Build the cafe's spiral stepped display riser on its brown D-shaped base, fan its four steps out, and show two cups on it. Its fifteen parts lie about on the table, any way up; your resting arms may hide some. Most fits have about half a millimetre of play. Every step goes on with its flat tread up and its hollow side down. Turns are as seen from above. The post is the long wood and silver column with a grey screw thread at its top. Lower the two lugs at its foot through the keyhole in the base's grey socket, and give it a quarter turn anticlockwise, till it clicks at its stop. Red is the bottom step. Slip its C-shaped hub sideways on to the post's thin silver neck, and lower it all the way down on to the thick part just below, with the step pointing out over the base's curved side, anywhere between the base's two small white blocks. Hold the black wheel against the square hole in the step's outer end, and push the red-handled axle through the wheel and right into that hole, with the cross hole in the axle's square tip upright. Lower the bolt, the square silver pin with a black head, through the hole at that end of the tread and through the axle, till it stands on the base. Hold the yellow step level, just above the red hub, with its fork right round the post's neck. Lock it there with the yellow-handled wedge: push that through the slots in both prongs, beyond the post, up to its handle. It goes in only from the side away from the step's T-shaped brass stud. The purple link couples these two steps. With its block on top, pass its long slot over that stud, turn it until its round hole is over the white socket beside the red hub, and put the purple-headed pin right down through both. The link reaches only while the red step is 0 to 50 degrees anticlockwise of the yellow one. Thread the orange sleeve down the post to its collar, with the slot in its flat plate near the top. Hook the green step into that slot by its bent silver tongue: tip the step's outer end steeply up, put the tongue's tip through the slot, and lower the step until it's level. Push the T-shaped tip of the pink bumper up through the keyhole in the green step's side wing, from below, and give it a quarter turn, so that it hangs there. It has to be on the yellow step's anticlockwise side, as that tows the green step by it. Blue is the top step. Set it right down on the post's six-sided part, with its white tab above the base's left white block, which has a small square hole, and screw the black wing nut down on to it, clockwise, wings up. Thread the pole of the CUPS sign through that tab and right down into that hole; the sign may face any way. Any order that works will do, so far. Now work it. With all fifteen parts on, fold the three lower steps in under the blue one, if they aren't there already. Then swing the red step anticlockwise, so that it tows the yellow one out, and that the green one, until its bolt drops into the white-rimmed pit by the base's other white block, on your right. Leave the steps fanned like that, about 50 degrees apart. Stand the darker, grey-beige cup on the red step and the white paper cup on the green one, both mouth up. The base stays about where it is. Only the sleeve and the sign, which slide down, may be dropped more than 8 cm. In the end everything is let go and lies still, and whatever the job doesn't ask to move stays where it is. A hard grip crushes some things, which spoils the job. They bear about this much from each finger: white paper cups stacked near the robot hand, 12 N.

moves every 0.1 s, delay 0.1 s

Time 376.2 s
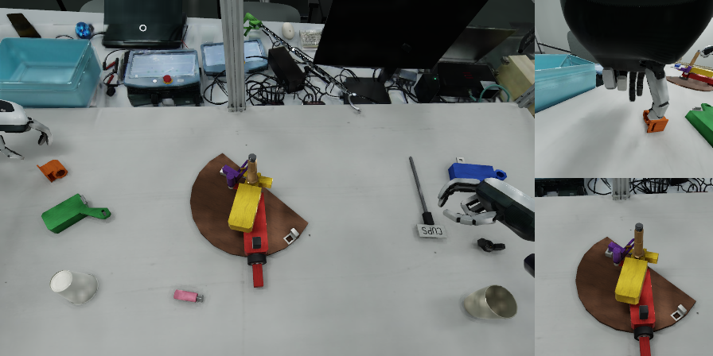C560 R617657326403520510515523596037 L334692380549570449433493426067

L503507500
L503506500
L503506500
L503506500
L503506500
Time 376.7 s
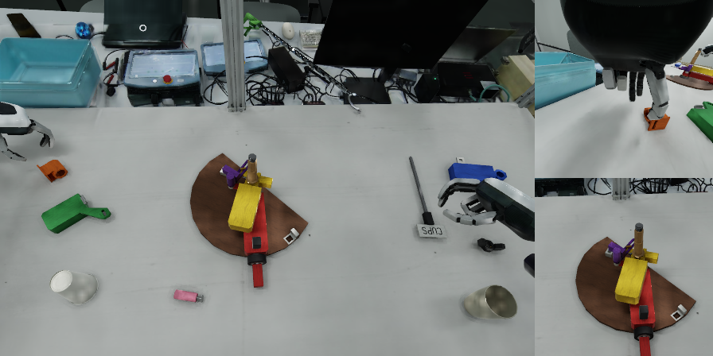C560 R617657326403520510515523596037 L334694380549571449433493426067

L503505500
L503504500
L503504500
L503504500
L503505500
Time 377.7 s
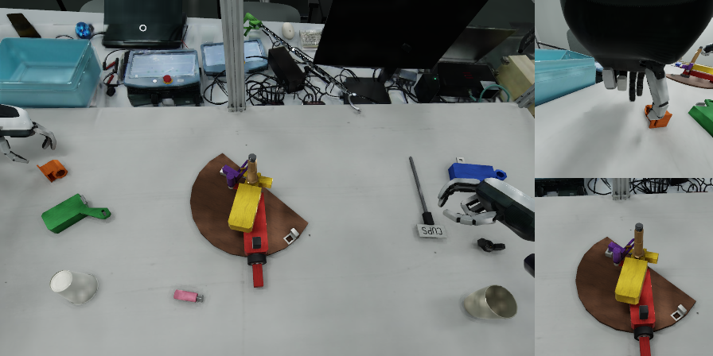C560 R617657326403520510515523596037 L334697380549571449433493426067

L503504500
L503503500
L503502500
L503502500
L503501500
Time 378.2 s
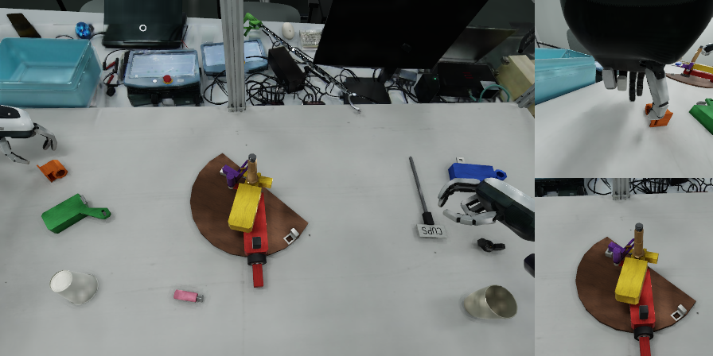C560 R617657326403520510515523596037 L334698380549570449433493426067

L503501500
L502501500
hold
hold
hold
hold
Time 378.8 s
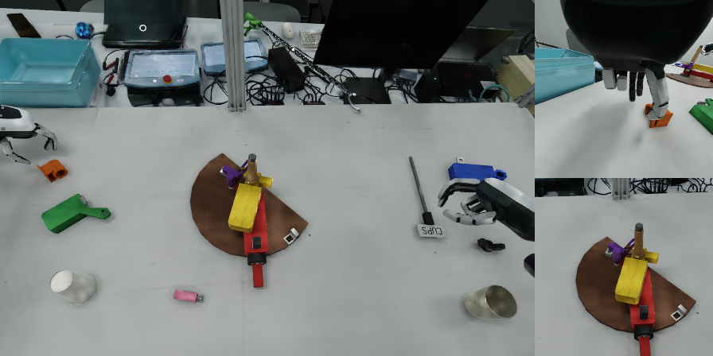C560 R617657326403520510515523596037 L335698380549570449433493426067

L500501499
L501502499
L501502499
L501502498
L500502498
L500503497
L500503498
L500503498
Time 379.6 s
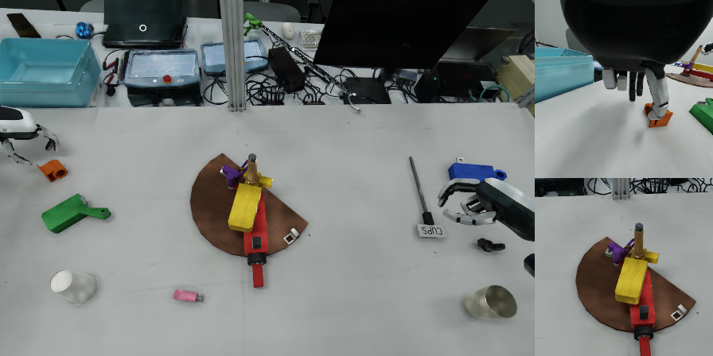C560 R617657326403520510515523596037 L336699380549570449433493426067

L501503498
L501503498
L500503497
L500502498
L500502497
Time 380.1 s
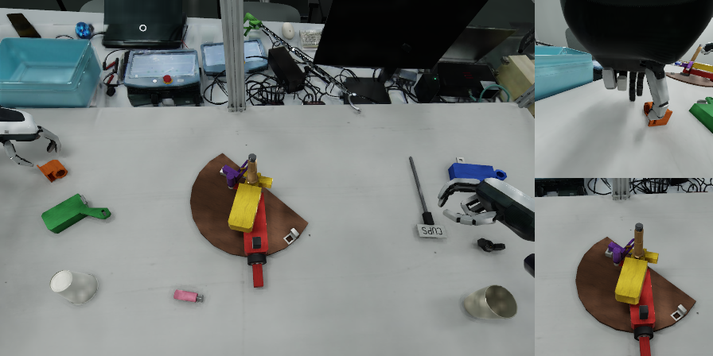C560 R617657326403520510515523596037 L336700379549570449433493426067

L501502498
L500503498
L500503498
L500503498
L501502498
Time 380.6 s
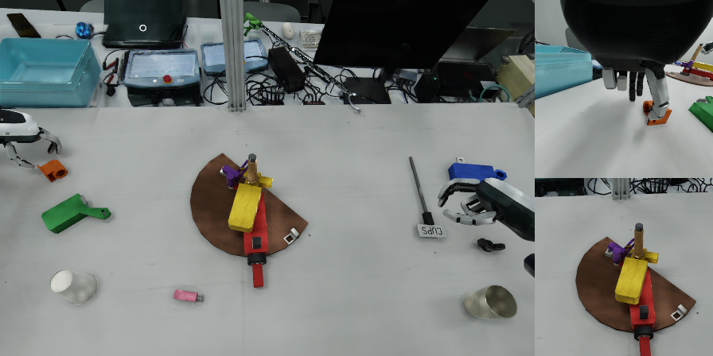C560 R617657326403520510515523596037 L337701379549570449433493426067

L501503498
L500503497
L500503497
L500502498
L501502498
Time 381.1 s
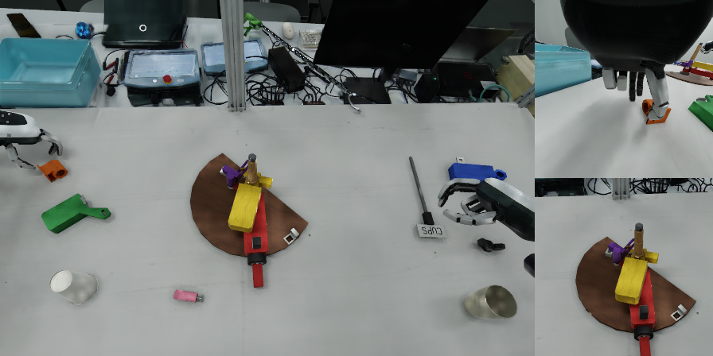C560 R617657326403520510515523596037 L337702378549570449433493426067

L500503498
L500503498
L500503498
L501502498
L500503497
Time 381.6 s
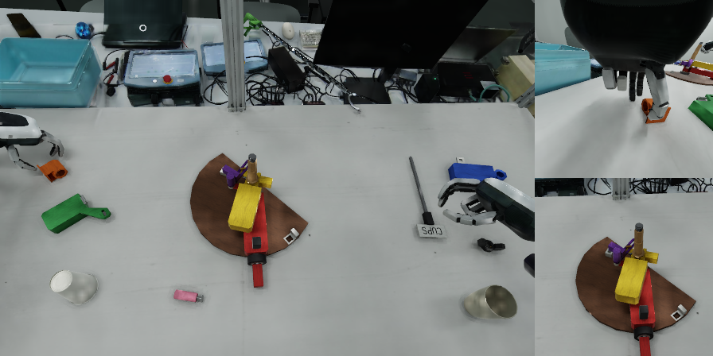C560 R617657326403520510515523596037 L338703378549570449433493426067

L500503498
L500503498
L501502498
L501502498
L500502498
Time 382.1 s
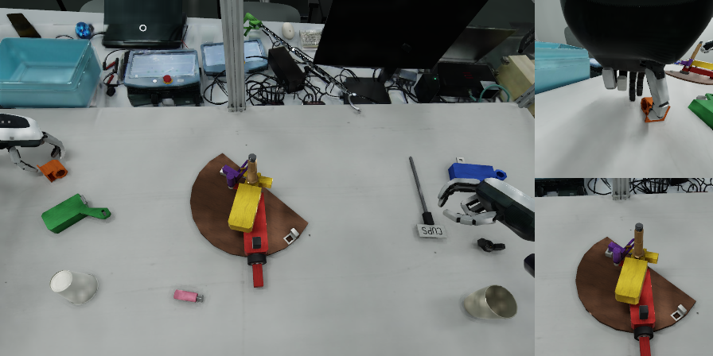C560 R617657326403520510515523596037 L338704377549570449433493426067

L500503498499500500496
L500503497
L500503497
L501502498
L501502498
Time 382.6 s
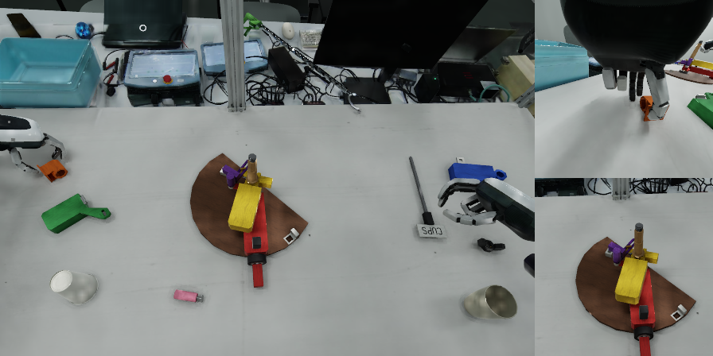C560 R617657326403520510515523596037 L339705376549570448433492426067

L501503498
L501502498
L500503498
L500502498
L500502498500500500493
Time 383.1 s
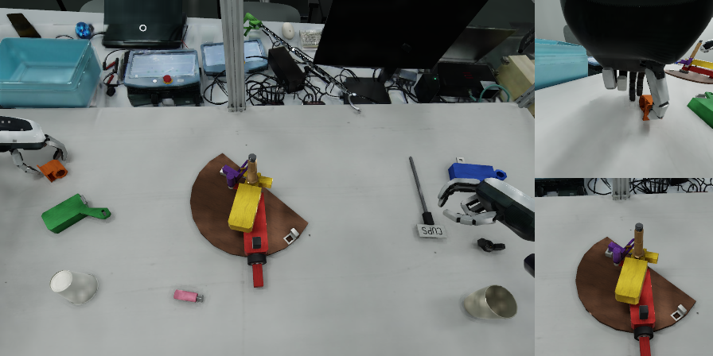C560 R617657326403520510515523596037 L340705376549570448433492426067

L500502498500499500493
L500503498
L500502498
L499501498
hold
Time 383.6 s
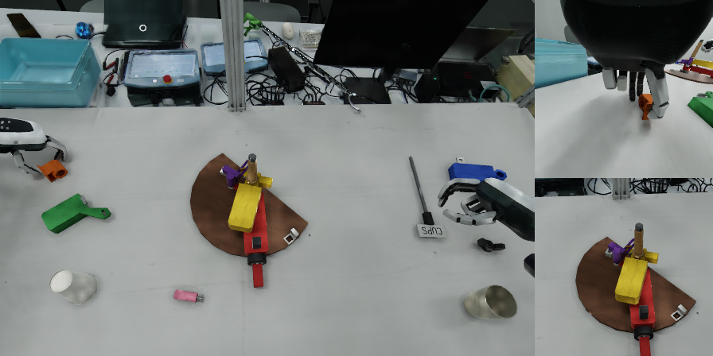C560 R617657326403520510515523596037 L340706375550570449433493426064

hold
L499500499500500500460
L499500500500500500460
L500500500500500500460
L500500500500500500460
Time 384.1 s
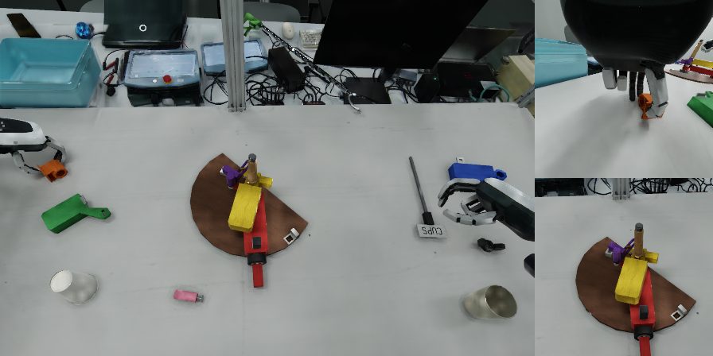C560 R617657326403520510515523596037 L340706375550570449433493426052

L500500500500500500460
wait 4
L500486500
L500472500
L506457499503500502490
L511454498505500504490
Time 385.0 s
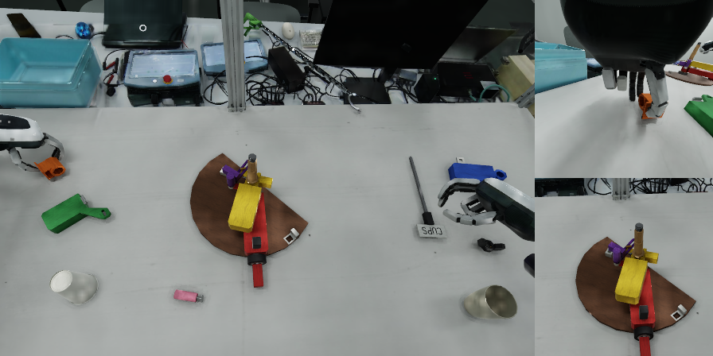C560 R617657326403520510515523596037 L340701375549570449433493426052

L524452496510500508490
L529452496512499510490
L536452495515499511490
L537454494514499511490
L538454494515499511490
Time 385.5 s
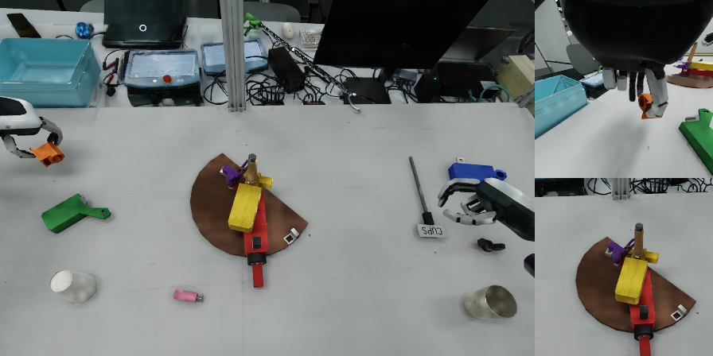C560 R617657326403520510515523596037 L352679373540584462435497425052

L537453494515499511490
L537454494515500511490
L537453494514500511490
L538454495514500511490
L538453495514499510490
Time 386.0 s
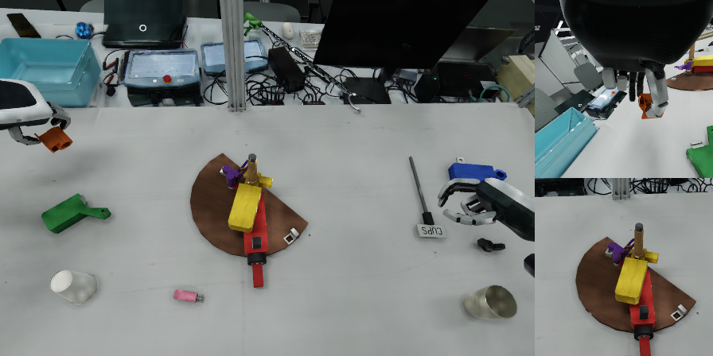C560 R617657326403520510515523596037 L369658371524596483435503424052

L539452495515499510490
L539452494515499511490
L539452494515500511490
L539452495514500511490
L539452495514500511490
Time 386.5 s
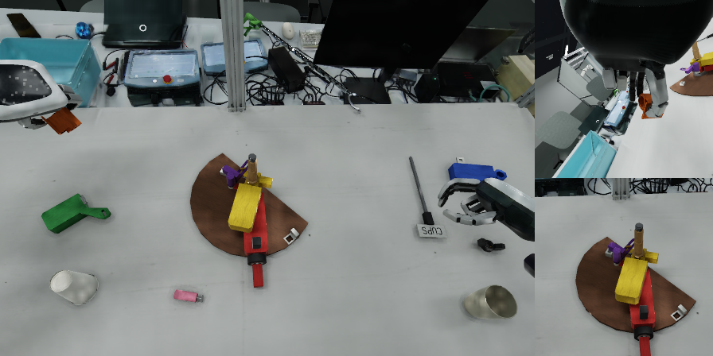C560 R617657326403520510515523596037 L386637368508600506435509425052

L539452495515499511490
L525469496510500507490
L512486498504500503490
hold
hold
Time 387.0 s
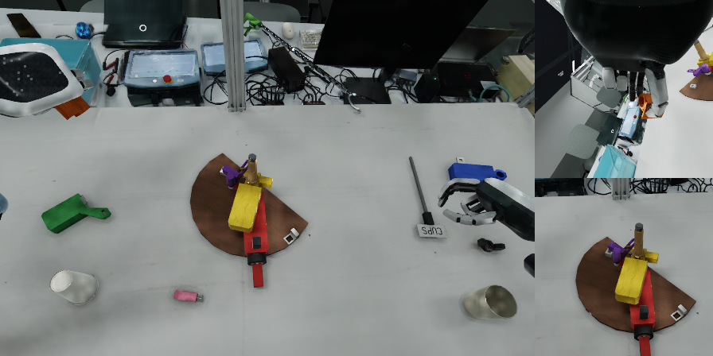C560 R617657326403520510515523596037 L397623367496598520434513426052

hold
L498499501
hold
hold
hold
L504502503
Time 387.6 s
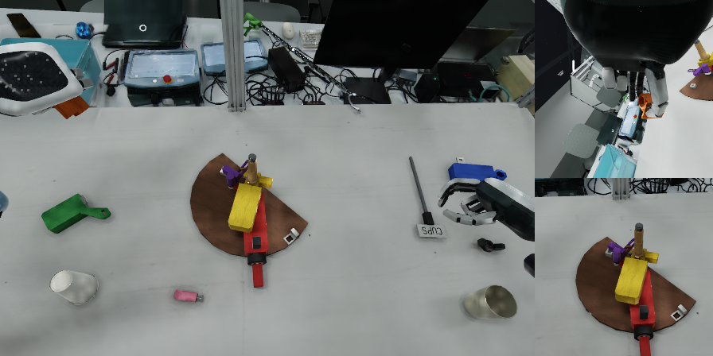C560 R617657326403520510515523596037 L397623367496598520434513426052

L516506511502500502490
L534513521504499504490
L555520528506499508490
L572524530507498510490
L587527526508498512490
L600527516508498513490
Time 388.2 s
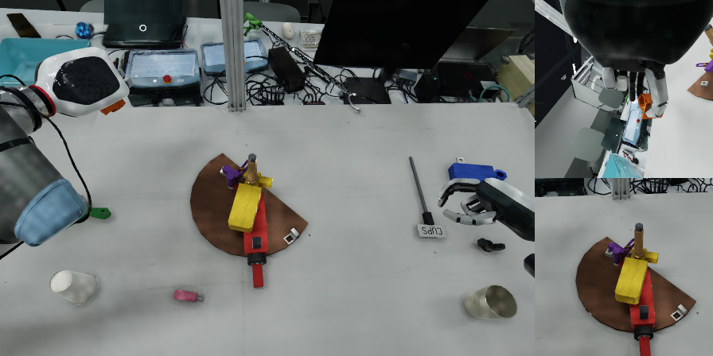C560 R617657326403520510515523596037 L417630377486595527435512425052

L609524503508498515490
L614518487509498517490
L614511472509498517490
L609504459508498517490
L599495451507498516490
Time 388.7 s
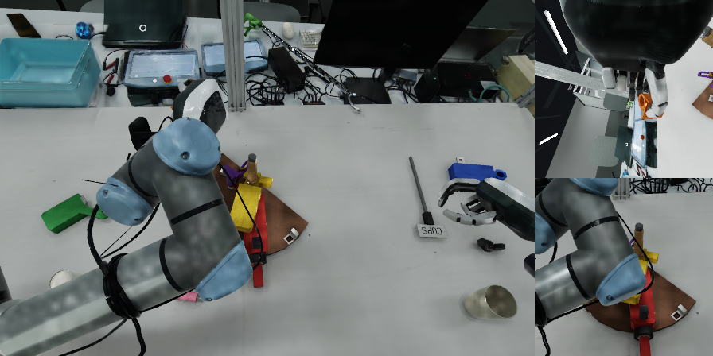C560 R617657326403520510515523596037 L465638375463584539435506424052

L586489447506499514490
L570486450505499512490
L552487459504499509490
L533490472503499506490
L515495486
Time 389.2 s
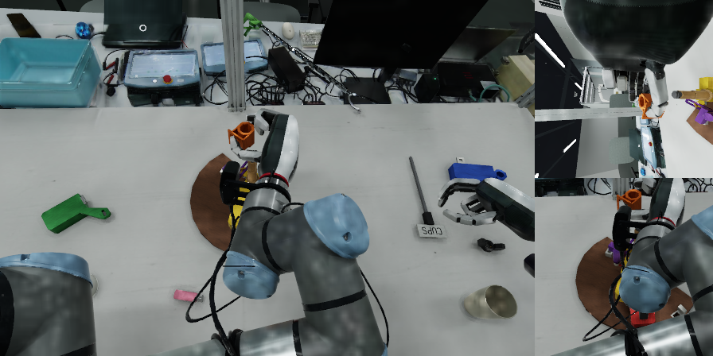C560 R617657326403520510515523596037 L497634355446572545436500423052

L505499495
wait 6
L501503500
L500506500
L500508500
L499508500
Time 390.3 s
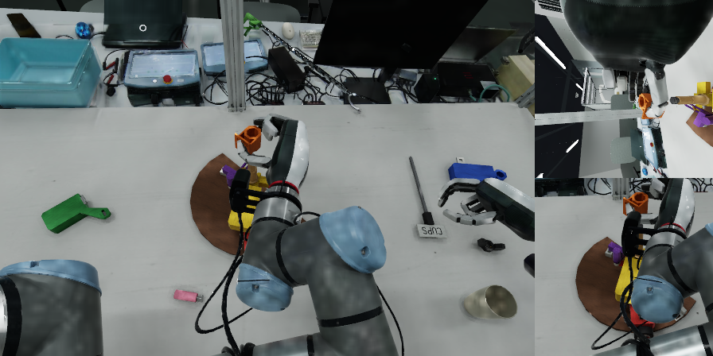C560 R617657326403520510515523596037 L500634352446571545436500423052

L499508500
L499507500
L499506500
L499505500
L499505500
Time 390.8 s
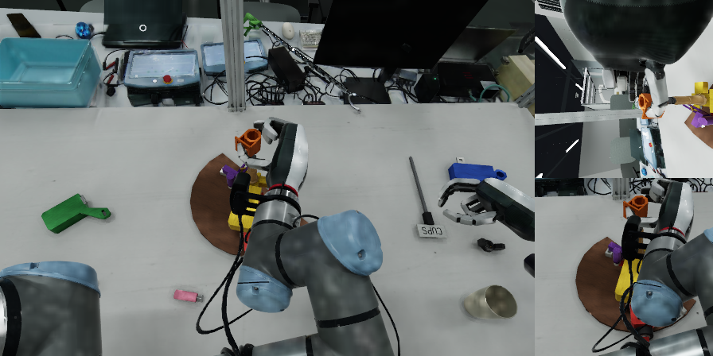C560 R617657326403520510515523596037 L500636352446571545436500423052

L499505500
L499505500
L499505500
L499505500
L499504500
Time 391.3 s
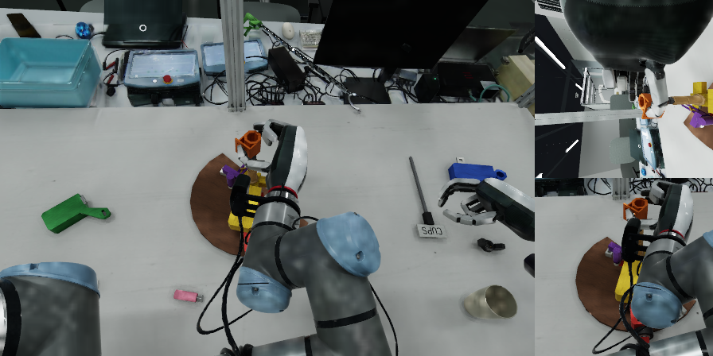C560 R617657326403520510515523596037 L500638352446571545436501423052

L499504500
L499504500
L499505500
L499505500
L499505500
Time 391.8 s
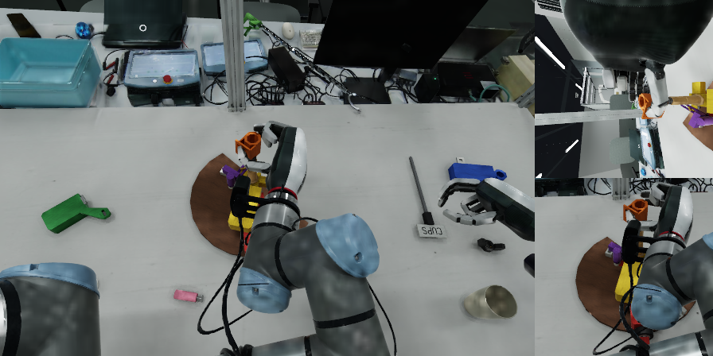C560 R617657326403520510515523596037 L500639352446571545436501423052

L499504500
L499504499
L499503500
L499502500
hold
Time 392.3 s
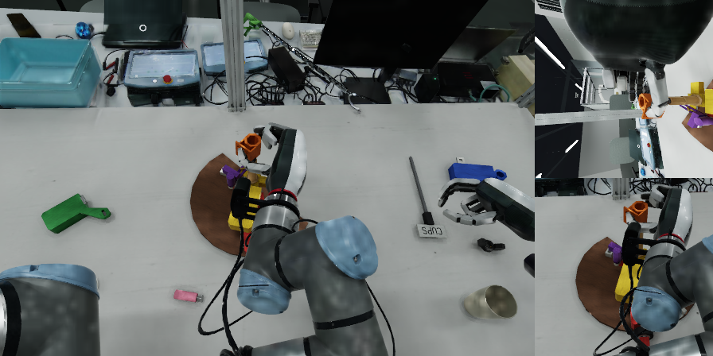C560 R617657326403520510515523596037 L500640352446571545436500423052

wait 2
L499502500
L499502499
L499503499499501500490
L500502498
L501502498
L500501499
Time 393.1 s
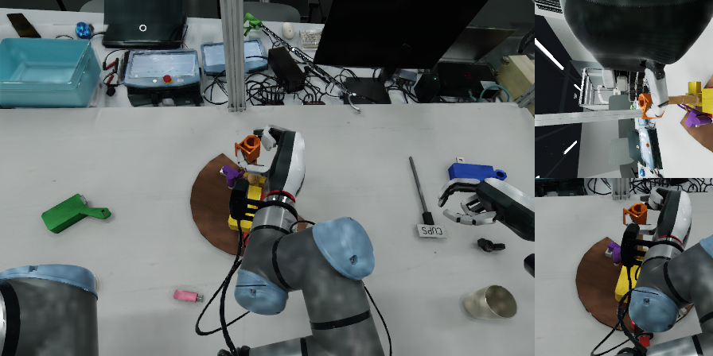C560 R617657326403520510515523596037 L500641352446571545436499423052

L501502498500500499490
L501502498
L501502497
L501501498
L501502498
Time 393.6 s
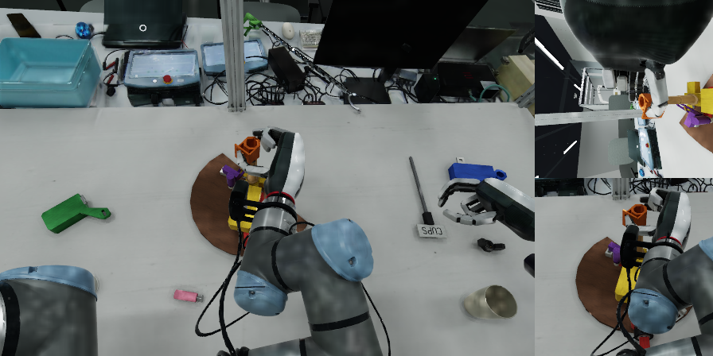C560 R617657326403520510515523596037 L500642351446571545436500423052

L501502499
L501503499
L501503499
L501503499
L501503499
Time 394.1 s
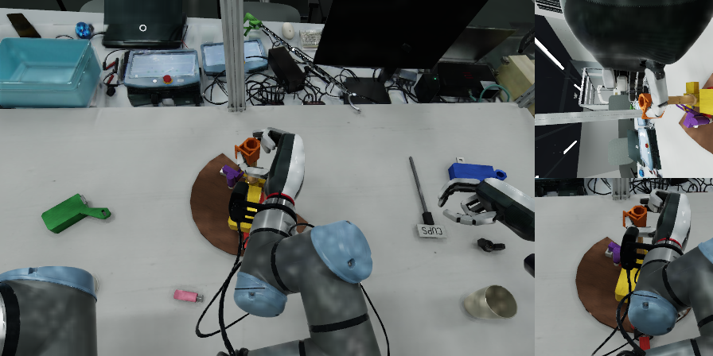C560 R617657326403520510515523596037 L500643351446571545436500423052

L500503500
L501503500
L500503499
L501503499
L501503499
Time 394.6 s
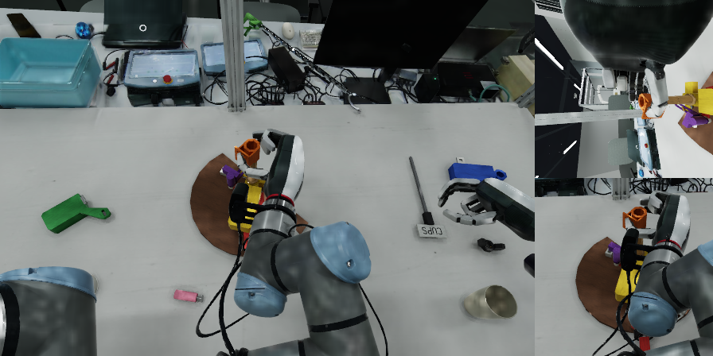C560 R617657326403520510515523596037 L500644351446571545436500423052

L501503499
L501503499
L501503499
L501503500
L501503499
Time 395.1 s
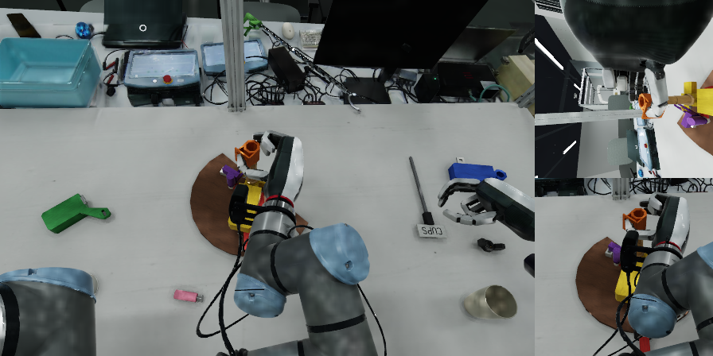C560 R617657326403520510515523596037 L500645351446571545436500423052

L501503499
L501503499
L501504500
L501504499
L500503499
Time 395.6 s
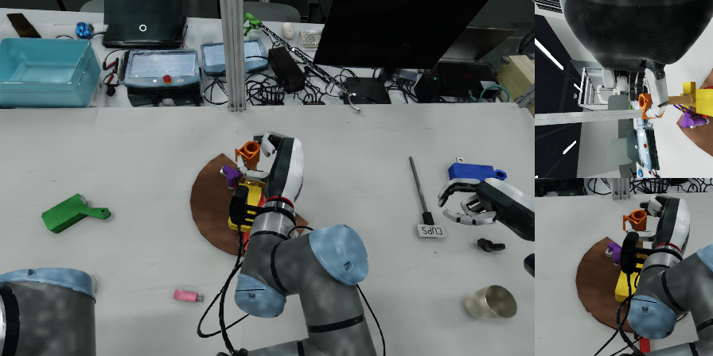C560 R617657326403520510515523596037 L500646351446571545436500423052

L500503499
L500503499
L501503499
L501504499
L501504499
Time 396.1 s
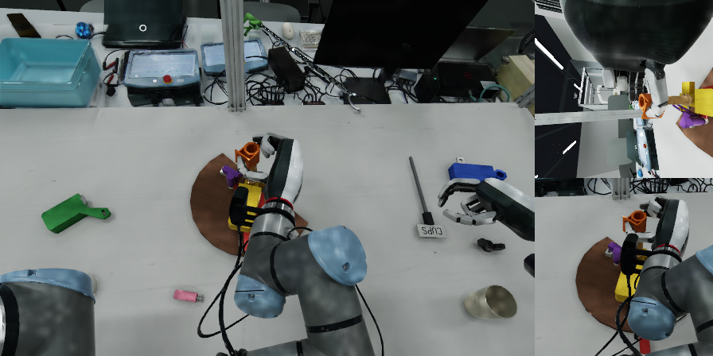C560 R617657326403520510515523596037 L500647351446571545436500423052

L500504499
L500503499
L500504499
L500504499
L500504499
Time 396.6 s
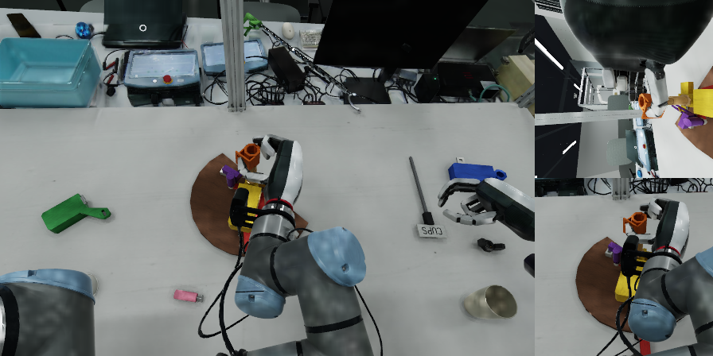C560 R617657326403520510515523596037 L500649351447572545436500423052

L500504500
L500504500
L500504499
L500503499
L500503499
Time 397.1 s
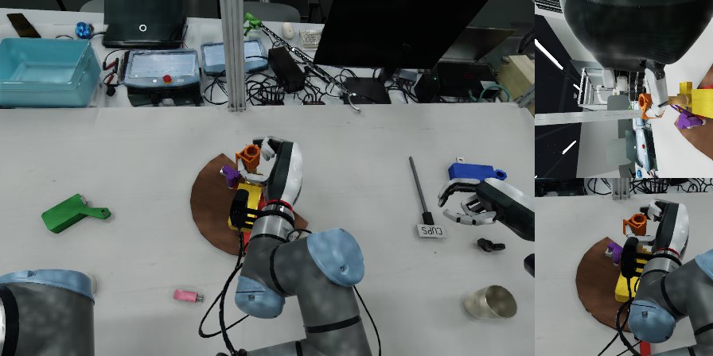C560 R617657326403520510515523596037 L500650351447572545436500423052

L500503499
L500504499
L500504499
L500504500
L500503499
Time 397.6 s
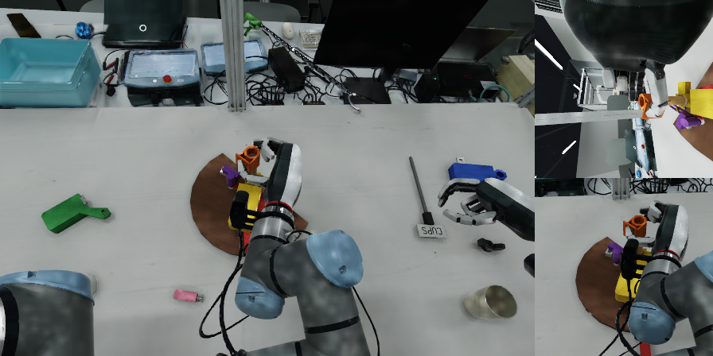C560 R617657326403520510515523596037 L500651351447572545436500423052

L500503499
L500503499
L500504499
L500504499
L500504499
